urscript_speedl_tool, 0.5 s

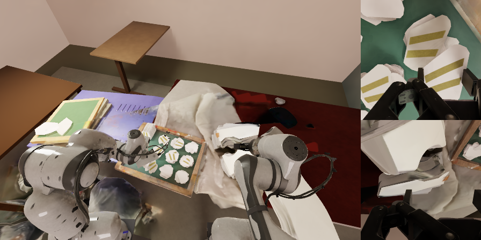R 314 693 385, 0 87 49, -100 -3 5, 89. L -242 1045 475, 1 100 1, -88 2 -47, 60. Camera 1094, 0 78 63, 100 1 0

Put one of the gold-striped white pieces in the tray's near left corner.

speedl(in_tool([0.000, 0.000, 0.000, 0.00, 0.00, 0.00]), a=5) # right
rq_move(0) # right
speedl(in_tool([-0.080, 0.077, 0.024, 0.02, 0.00, -0.03]), a=5) # left
rq_move(179) # left
